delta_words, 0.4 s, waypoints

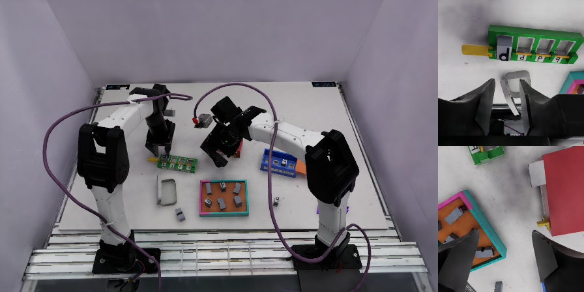R -6 773 488, -44 88 19, 48 5 88, 73. L -219 796 516, 1 100 2, 100 -1 -7, 37. Camera 881, -2 83 56, 100 2 0

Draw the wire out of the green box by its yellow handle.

R left 107 down 26 away 18 tipaway 5 ccw 18 tipleft 6 open 1 L left 32 down 10 away 12 tipnear 2 ccw 55 close 6
